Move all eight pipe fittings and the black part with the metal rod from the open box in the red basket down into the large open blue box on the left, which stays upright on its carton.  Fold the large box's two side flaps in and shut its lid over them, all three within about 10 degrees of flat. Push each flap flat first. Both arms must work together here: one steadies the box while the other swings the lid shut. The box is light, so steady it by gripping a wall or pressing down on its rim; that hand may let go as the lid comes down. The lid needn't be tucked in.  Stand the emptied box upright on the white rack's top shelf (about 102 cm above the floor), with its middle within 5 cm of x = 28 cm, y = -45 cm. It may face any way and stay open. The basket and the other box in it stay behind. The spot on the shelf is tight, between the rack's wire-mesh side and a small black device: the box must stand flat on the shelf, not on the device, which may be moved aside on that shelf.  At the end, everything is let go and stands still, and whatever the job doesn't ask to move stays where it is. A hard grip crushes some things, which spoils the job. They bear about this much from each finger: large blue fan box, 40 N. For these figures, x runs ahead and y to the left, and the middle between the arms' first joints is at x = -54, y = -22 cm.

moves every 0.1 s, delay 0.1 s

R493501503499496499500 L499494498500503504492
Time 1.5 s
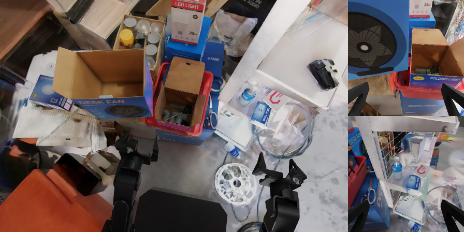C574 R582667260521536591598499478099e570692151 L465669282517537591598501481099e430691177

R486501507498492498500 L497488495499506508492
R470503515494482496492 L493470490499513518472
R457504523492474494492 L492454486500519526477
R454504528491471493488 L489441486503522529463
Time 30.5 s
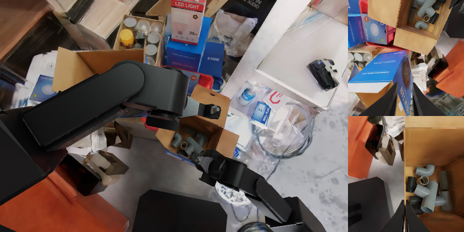C574 R509670256442577526542501591002e599659202 L490614285493598516479514403021e428553241

L520565494485506504512
L516569494483506503517
L518566494484505503512
L514564496488504502511
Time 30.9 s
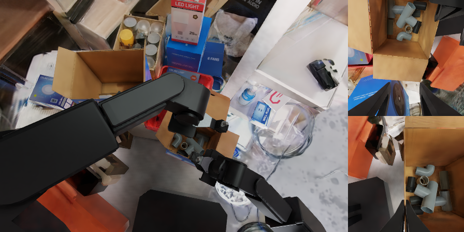C574 R509670256442577526542501591002e599659202 L499639281488599495468492406042e443565251

L509564497491503501506
L500554499495501501500
L497545500
L499527498498500499500
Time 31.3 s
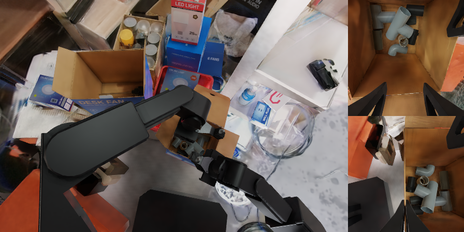C574 R509670256442577526542501591002e599659202 L502665280485598486464481409049e451581257

L500517498
L501507501
L502502501
L502500499
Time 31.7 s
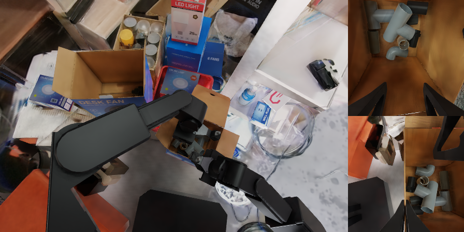C574 R509670256442577526542501591002e599659202 L501669280485598484465480409049e451586258

L502499499
L502499499
hold
hold
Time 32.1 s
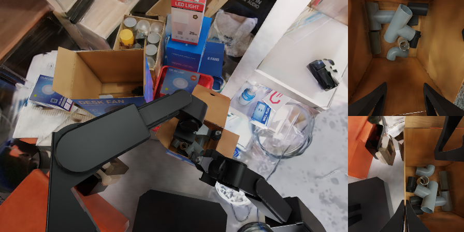C574 R509670256442577526542501591002e599659202 L501669280486598484465480409049e451586258

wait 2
L502507498501501499500
L503514497502501498500
L502529491500502497500
L499539491500503497500
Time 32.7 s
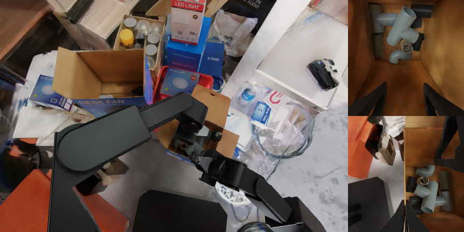C574 R509670256442577526542501591002e599659202 L503673280487598488462484409049e451589259

L496545490500502496500
L494544492501502495500e482540502
L495539491501503495500e480538500
L498537489501504493500
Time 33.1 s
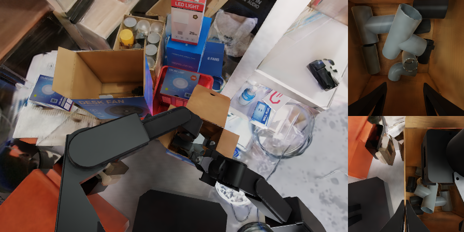C574 R509670256442577526542501591002e599659202 L502691278492599492456489411049e448602260

L499528491501504495500
L499520492500502497500
L498513498
L498509498
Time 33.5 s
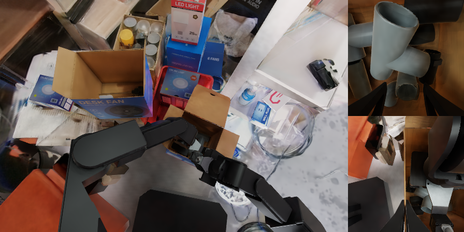C574 R509670256442577526542501591002e599659202 L503702274498600494451493413049e445611259

L497504501
L498501501
L499499502500499500460
L498499502500499500460
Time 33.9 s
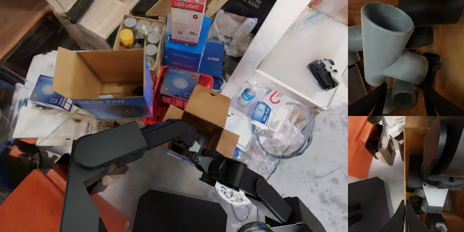C574 R509670256442577526542501591002e599659202 L502704274498600494451493413043e445613259

L498499502501499500465
L498500502501499500475
L498499501500500500475
L498499501500500500475
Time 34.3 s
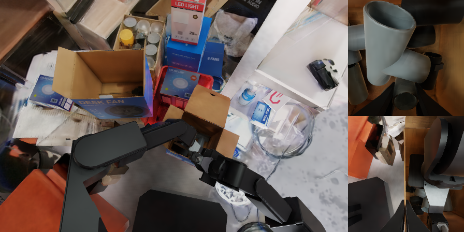C574 R509670256442577526542501591002e599659202 L502704274498600494451494413026e445613259

hold
hold
hold
hold
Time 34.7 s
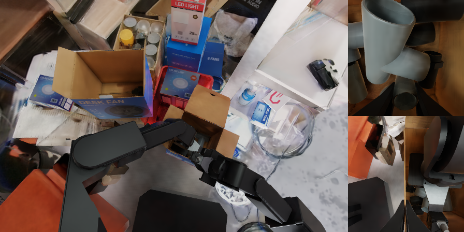C574 R509670256442577526542501591002e599659202 L502704274498600494452494413026e444612259

hold
L501495501
L501491502499499501490
L502478504498496502490
L502467510500495503490
L502455514500496505490
L502451510497496507490
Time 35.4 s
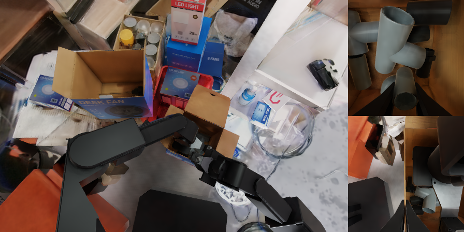C574 R509670256442577526542501591002e599659202 L502694275496599489457488410026e445607259

L501451512499497507490
L505451511501499506490e514462498
L505450508501499504490
L505450508502499504490
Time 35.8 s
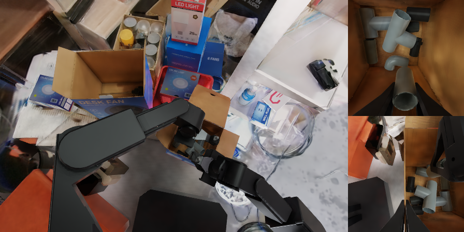C574 R509670256442577526542501591002e599659202 L503674277489598484464481409026e447593259

L503450507502500503490
L505450504502501502490e514454490
L498447506508498501490e501448485
L490442510514496502490
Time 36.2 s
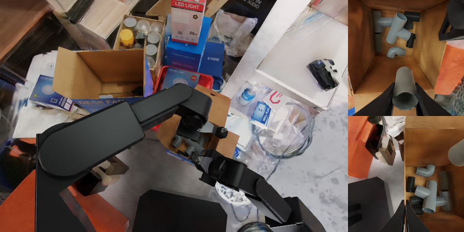C574 R509670256442577526542501591002e599659202 L504654280488598486467482407026e448578256

L483439505515495498490
L476439507517493497490
L470440509519493497490
L469441510520493496490
